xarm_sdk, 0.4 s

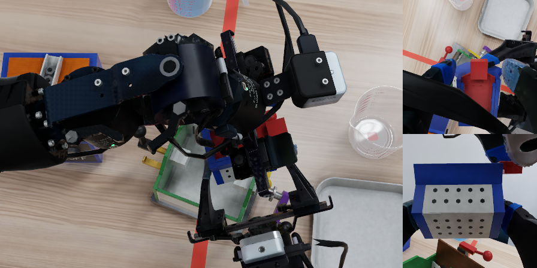R 278 -36 228, 82 38 43, 33 -92 20, 68. L 295 -73 279, 18 -48 -86, -94 -33 -2, 50. Camera 57 -20 913, 33 4 -94, 13 -99 0
right.set_servo_cartesian([278.2, -35.6, 227.6, 24.6, -62.1, 177.5])
right.set_gripper_position(639)
left.set_servo_cartesian([294.6, -73.1, 278.7, -178.7, -30.8, -71.4])
left.set_gripper_position(470)

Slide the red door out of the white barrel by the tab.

right.set_servo_cartesian([278.4, -35.5, 227.1, 24.8, -62.2, 177.3])
right.set_gripper_position(424)
left.set_servo_cartesian([295.9, -71.7, 277.1, -179.5, -30.8, -70.8])
left.set_gripper_position(0)
